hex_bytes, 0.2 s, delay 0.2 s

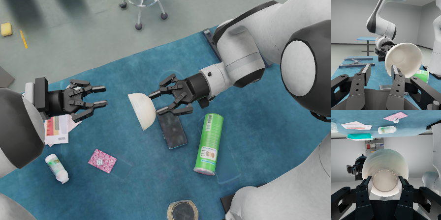R -23 704 295, -91 4 -40, 40 -5 -92, 46. L -193 692 312, 98 3 18, 18 -1 -98, 38. Camera 891, 0 93 36, 100 0 0

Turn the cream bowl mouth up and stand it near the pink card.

7EF7F98028077FC804EED8008008008008008008E7
